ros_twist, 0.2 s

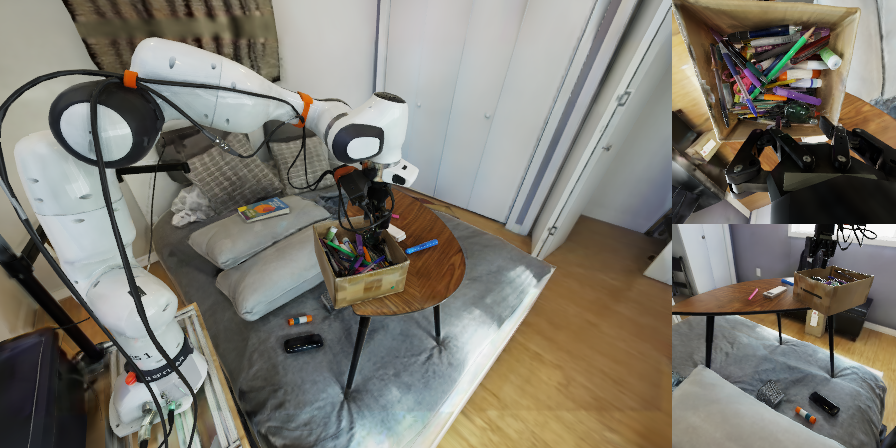R 583 -84 123, 4 8 -100, 32 94 9, 66. Camera 135 -536 575, 47 66 -58, 81 -58 0

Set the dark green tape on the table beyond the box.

twist: {linear: {x: -0.001, y: 0.014, z: -0.112}, angular: {x: 0.00, y: 0.00, z: 0.00}}
gripper: {position: 0.066}
